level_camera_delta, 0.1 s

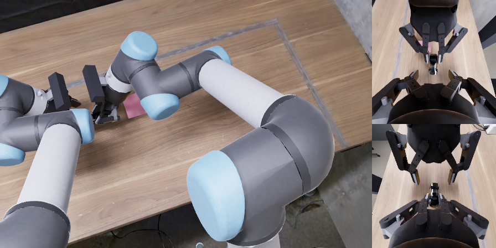R -235 1022 492, -47 86 -17, -34 0 94, 26. L -281 1015 475, 47 87 16, 34 -1 -94, 84. Camera 1135, 0 91 41, 100 0 0

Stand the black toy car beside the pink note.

R488515511500500500475 L481469492500500500501
